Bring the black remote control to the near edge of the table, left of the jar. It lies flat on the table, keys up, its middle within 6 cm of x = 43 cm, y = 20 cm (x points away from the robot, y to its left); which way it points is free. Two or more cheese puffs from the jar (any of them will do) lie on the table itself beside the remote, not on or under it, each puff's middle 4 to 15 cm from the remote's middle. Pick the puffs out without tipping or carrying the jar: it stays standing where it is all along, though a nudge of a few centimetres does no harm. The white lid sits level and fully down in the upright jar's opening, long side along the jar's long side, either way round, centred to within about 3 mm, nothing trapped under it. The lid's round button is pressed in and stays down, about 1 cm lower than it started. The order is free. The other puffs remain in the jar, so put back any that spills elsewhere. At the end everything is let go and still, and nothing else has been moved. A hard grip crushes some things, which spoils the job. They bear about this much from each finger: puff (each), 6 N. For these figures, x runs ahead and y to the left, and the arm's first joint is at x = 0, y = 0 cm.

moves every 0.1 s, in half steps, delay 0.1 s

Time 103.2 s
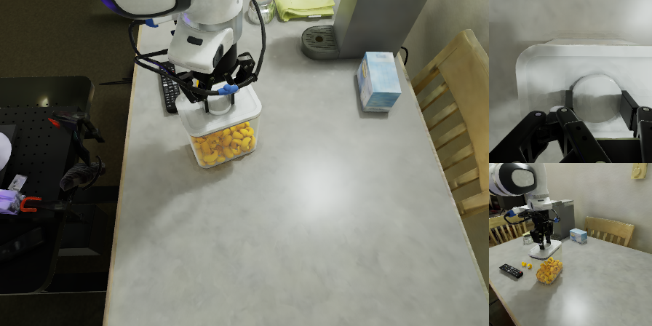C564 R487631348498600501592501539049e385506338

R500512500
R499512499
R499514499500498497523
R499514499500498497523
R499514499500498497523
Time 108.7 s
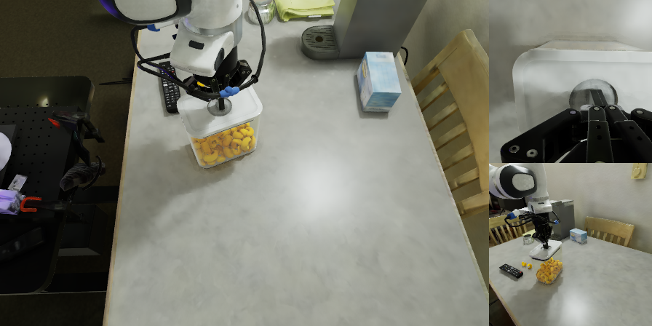C564 R487632350499600502591500540000e386506338

R500500500500500500500
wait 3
R500476500
R500450500
R499412499500500500540
R494378500500500500540
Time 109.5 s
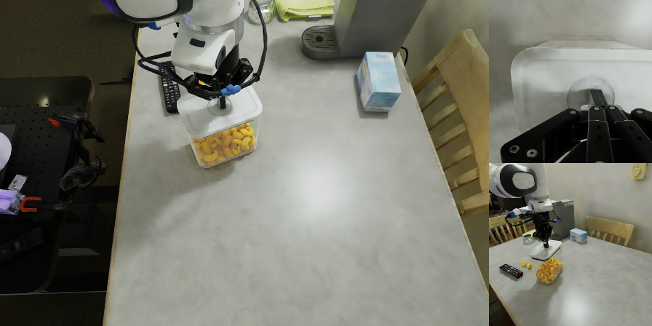C564 R489629350500600501592500540002e384506338

R483356499500500500540
R472348498500500500540
R465368497501500501540
R462394496501498501540
R469434495500498503540
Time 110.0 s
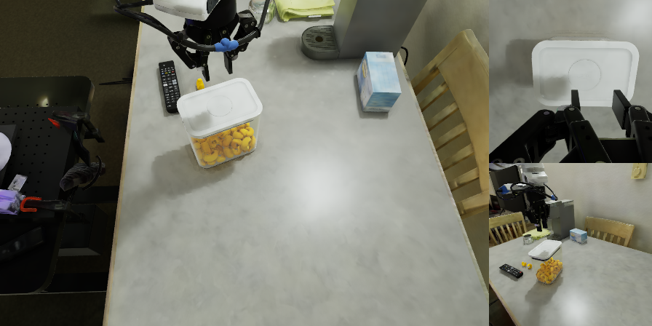C564 R487605350500600502592499540047e375502339

R478466493500500503540
R486488494500500503532
R489496494500500503523
R490496495501500501515
R490496495501500501506
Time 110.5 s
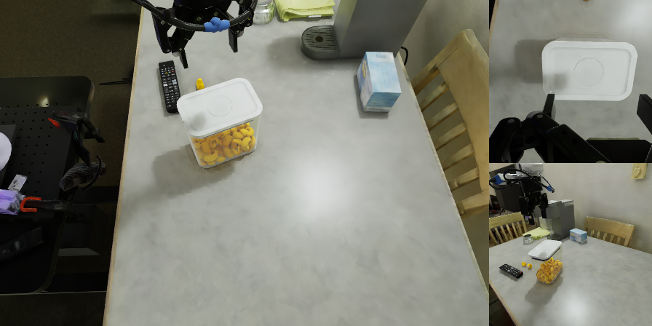C564 R485601350500600501591500541088e371501339

R492496494
R492496494
R495496494
R496496498
R497498500
